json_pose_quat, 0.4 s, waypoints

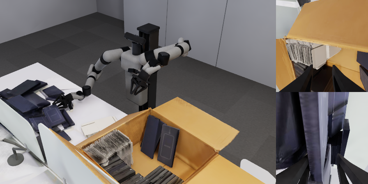R 586 -258 44, 94 -25 -25, 24 -9 97, 40. L 433 369 377, 57 -16 -81, -80 11 -59, 29. Base. Camera 1350 1277 1263, -60 -57 -56, -69 72 0
{"right": {"position": [0.586, -0.258, 0.044], "rotation": [0.481, 0.632, 0.475, 0.379], "gripper": 0.040}, "left": {"position": [0.433, 0.369, 0.377], "rotation": [0.173, -0.617, 0.724, -0.257], "gripper": 0.029}, "base": [0.000, 0.000, 0.000]}

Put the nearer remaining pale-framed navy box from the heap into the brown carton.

{"right": {"position": [0.587, -0.259, 0.043], "rotation": [0.478, 0.633, 0.479, 0.375], "gripper": 0.026}, "left": {"position": [0.433, 0.370, 0.377], "rotation": [0.172, -0.619, 0.723, -0.255], "gripper": 0.030}}
